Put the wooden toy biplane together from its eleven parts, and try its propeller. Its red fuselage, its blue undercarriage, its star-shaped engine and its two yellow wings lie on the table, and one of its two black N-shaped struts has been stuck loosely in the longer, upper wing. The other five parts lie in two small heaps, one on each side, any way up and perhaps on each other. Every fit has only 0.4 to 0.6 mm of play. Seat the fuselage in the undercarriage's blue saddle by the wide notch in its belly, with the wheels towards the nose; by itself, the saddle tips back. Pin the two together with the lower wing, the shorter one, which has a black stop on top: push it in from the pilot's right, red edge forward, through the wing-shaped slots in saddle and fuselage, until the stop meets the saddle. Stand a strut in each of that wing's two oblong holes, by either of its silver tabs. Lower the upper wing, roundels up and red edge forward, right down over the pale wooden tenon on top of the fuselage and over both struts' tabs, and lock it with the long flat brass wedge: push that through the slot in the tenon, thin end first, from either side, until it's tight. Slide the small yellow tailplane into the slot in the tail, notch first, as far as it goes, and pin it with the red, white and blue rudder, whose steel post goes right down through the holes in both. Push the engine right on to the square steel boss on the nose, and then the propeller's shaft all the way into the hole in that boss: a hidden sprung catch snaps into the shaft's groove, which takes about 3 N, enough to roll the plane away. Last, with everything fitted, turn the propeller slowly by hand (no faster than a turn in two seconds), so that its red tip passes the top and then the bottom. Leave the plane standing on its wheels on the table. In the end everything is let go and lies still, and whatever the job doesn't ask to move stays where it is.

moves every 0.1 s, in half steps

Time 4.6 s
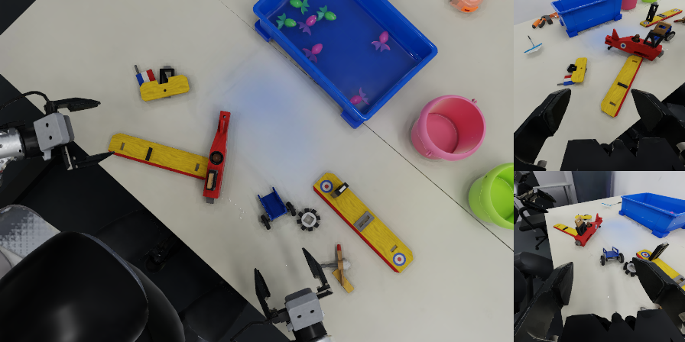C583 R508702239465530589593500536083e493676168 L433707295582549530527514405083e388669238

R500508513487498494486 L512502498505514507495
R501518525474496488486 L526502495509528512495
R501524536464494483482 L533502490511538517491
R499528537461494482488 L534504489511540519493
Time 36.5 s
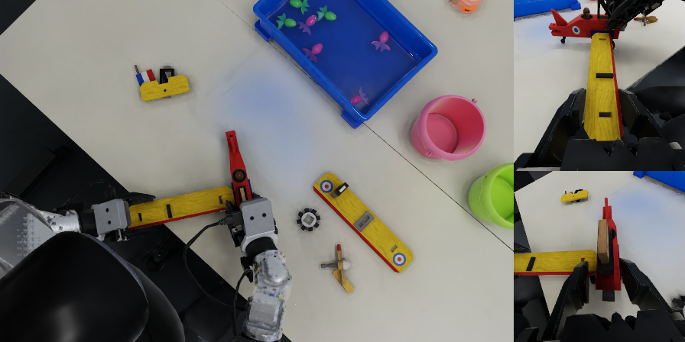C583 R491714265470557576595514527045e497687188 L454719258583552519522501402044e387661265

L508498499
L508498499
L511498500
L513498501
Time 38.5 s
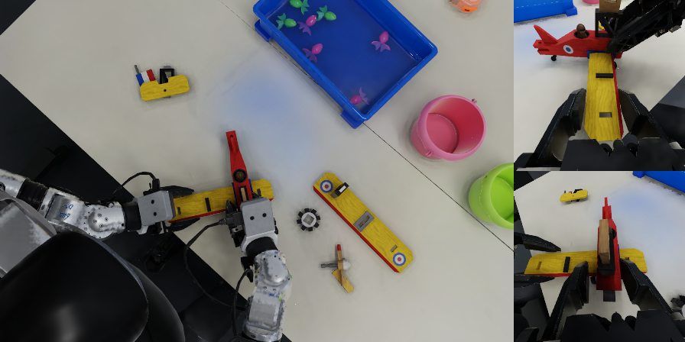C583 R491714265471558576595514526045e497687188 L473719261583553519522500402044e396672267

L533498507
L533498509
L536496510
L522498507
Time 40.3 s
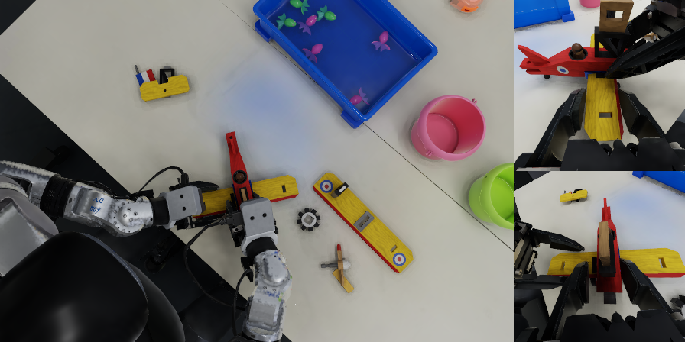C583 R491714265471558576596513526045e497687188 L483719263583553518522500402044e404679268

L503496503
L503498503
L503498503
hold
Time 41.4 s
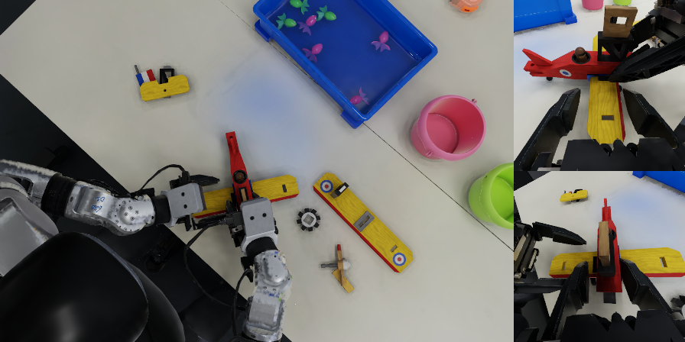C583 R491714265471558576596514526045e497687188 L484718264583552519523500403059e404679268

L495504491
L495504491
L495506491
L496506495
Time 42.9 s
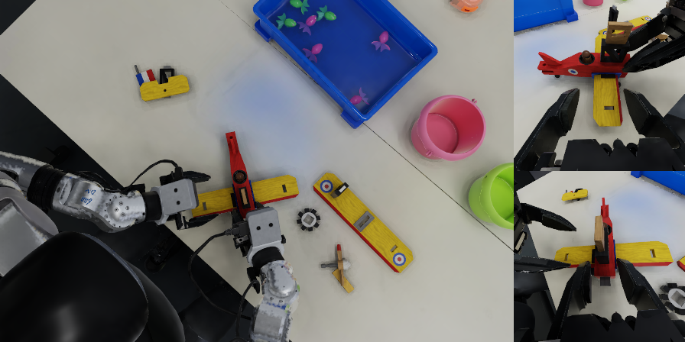C583 R494711260470558575595514527036e498685184 L479714266578560517522500402060e402674272

R519468470504506492474 L466496557490500538496
R512478485506508487480 L465500560489500540500
R507484491508512480476 L462504563487498541495
R507486489507514474485 L459506568487498541500
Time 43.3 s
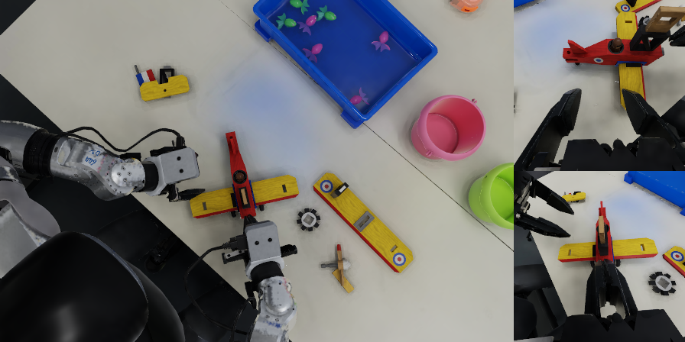C583 R495708256478558578597507523002e496683179 L473714277562578513521500402055e404666281

R506490493505510479500 L456508572487496541500
R506492500504504488500 L455506574487496541500
R507498502502502495500 L468504552491496529500
R506500500 L467504555493496528500
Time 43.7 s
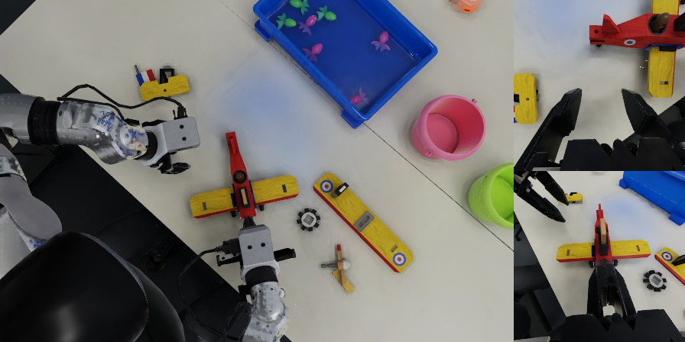C583 R495706256482558580598501521000e494683177 L466715286543590507521498402055e407660287

R506502500 L464504564492498531500
R506502500 L470502558496496525500
R506502498 L463504561496496529500
R504502499 L460502570495496534500
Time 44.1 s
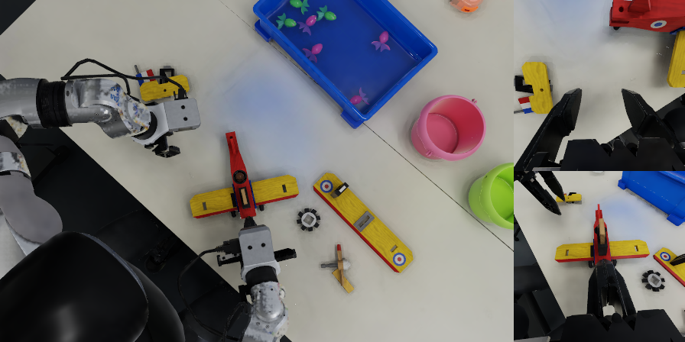C583 R495706256483558580598501520000e494682177 L461715294528596501520496402055e412657290

L457500584494496541500
L452504577492494541500
L462504559498494529500
L464504554499494526500
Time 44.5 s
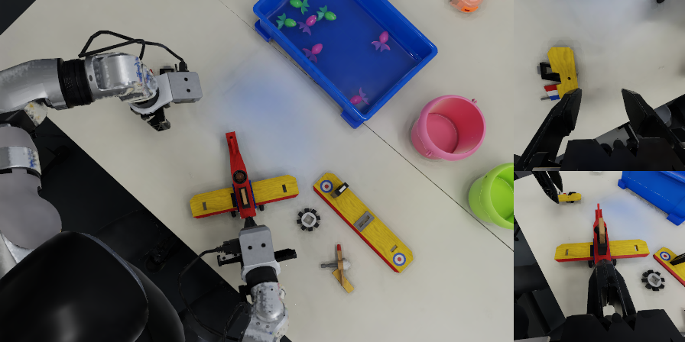C583 R495707256483558580598500520000e494682177 L454716304507600496520495402055e420653294

Re509494497 L473500548498496524500
Re511494496 L476496556500496523500
R496500501 L479496540500494517500
R492498503 L483496536502494512500
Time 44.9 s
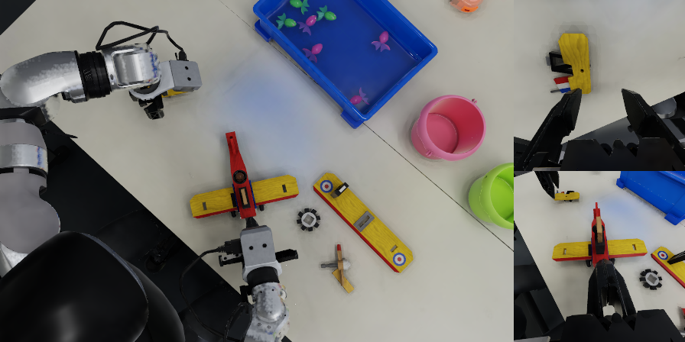C583 R496707256485558580598499519000e495682177 L450717309493600493520494402055e425651295

L489494534502496510500
L492492537503496509500
L492492535503496509500
L493492533503496508500
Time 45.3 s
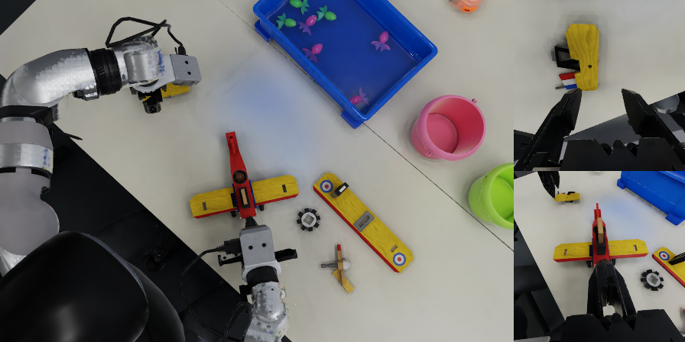C583 R496707256484558580598500520000e495682177 L448717312486599491521494402055e429650296

L495490532505498507500
L495490534505498507500
L498488529504496505500
L501488525506496500500
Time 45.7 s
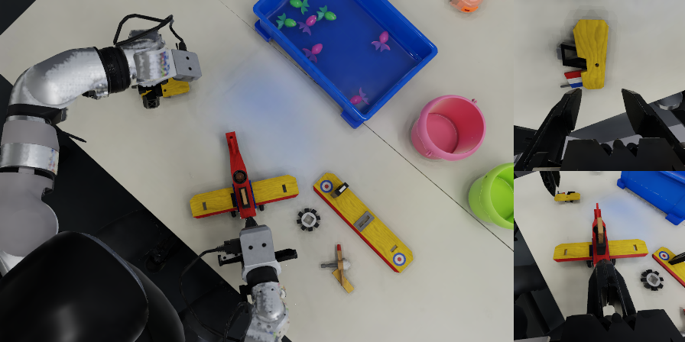C583 R496707256484558580598500520000e496682177 L447718314481598490520494402055e432650296

L503488520506496498500
L506488517508496497500
L504488518506496498500
L506488517505496496500
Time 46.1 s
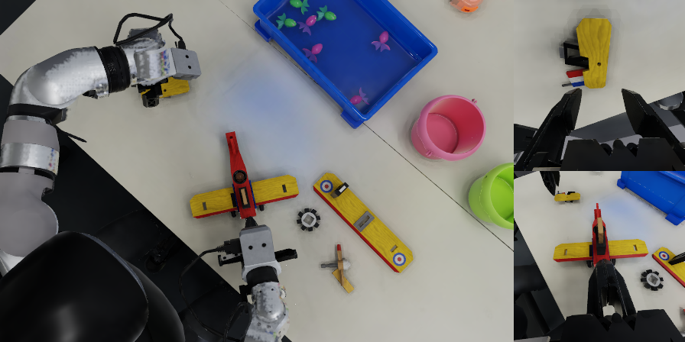C583 R496707256484558580598500520000e496682177 L447717315481598491521495402055e433650296

L506490515505498496500
L503494508
L502496506
L501498504
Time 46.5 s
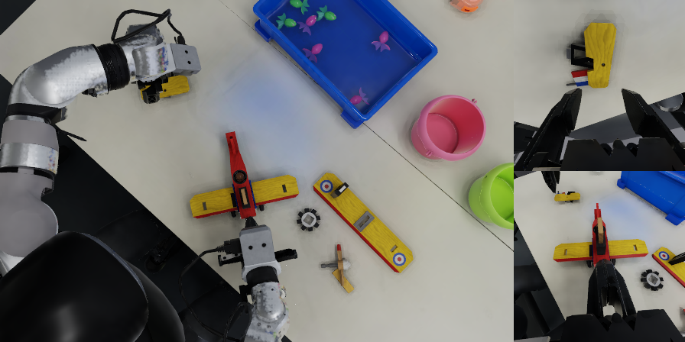C583 R496707256484558580598500520000e496682177 L447716316483598492522496403055e433650296

hold
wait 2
L498512501503500501500
L494520500505498502500
L493526498
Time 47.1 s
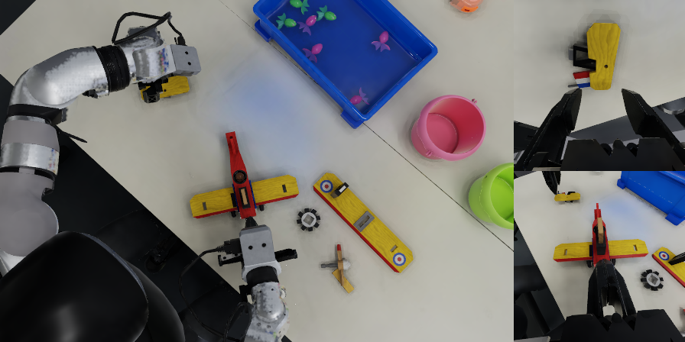C583 R496707256484558580598500520000e496682177 L447718317482598495522498402055e432651295

L495524498
L497518497500498500500
L497516497
L498516494
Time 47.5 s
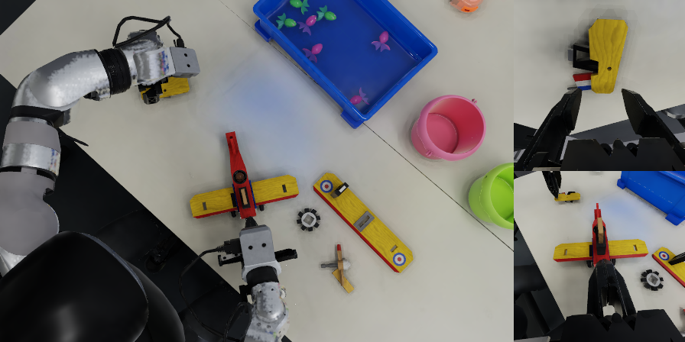C583 R496707256484558580598500520000e496682177 L446721317482598496522500403055e433653295

L497520492
L497520492
L498514494498500501487
L499508496498500501487
